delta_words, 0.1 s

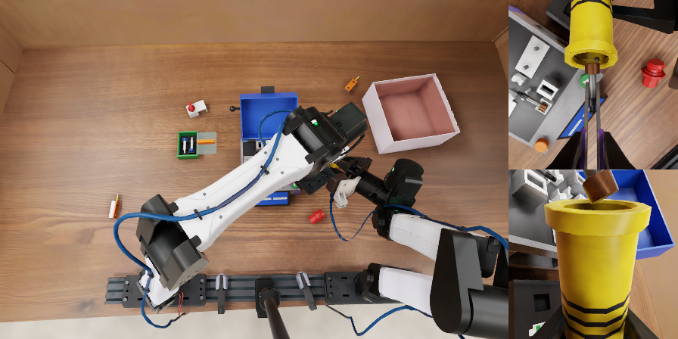R 194 693 243, -71 30 64, 19 -79 58, 34. L 110 610 183, 9 99 8, 60 0 -80, 15. Camera 787, 0 95 31, 100 0 0

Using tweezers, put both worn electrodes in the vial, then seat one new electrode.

R right 0 close 13 L right 4 down 5 away 4 tipleft 1 close 3
